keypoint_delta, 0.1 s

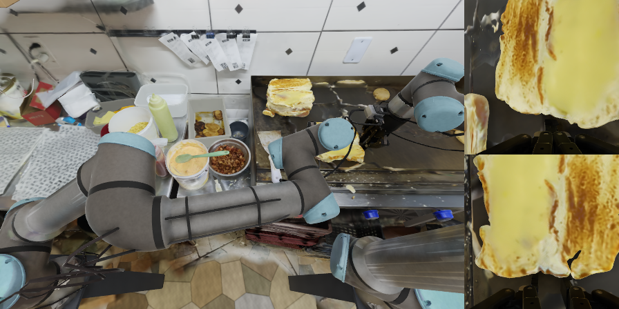R 499 580 436, -9 100 1, 10 0 100, 30. L 291 585 454, 16 81 56, -2 57 -82, 0. Camera 594, 0 83 55, 100 0 0

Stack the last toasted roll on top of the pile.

R491500500499500500499500500 L504499500500500500500500500
